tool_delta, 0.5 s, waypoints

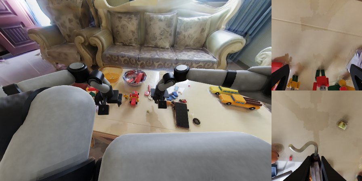R 141 463 347, -1 100 -1, -100 -1 4, 16. L -142 409 281, -4 100 -1, -100 -4 -5, 89. Base. Camera 538, 0 72 70, 100 0 0

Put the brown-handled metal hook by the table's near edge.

R615488520501499500493
